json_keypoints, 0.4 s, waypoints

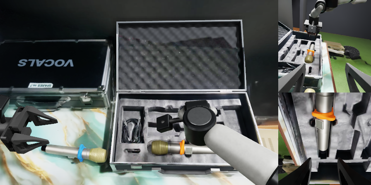R 474 -218 150, 0 -19 -98, 100 3 0, 39. L 416 185 266, -1 -100 -4, -98 0 18, 61. Camera 191 -84 785, 56 7 -83, 6 -100 -4
{"right": {"points": [473.4, -195.0, 268.2, 444.2, -218.6, 150.5, 503.0, -216.6, 150.2]}, "left": {"points": [416.9, 304.7, 270.5, 375.6, 185.0, 272.8, 455.7, 184.7, 258.5]}}

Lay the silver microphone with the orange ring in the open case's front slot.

{"done": true}
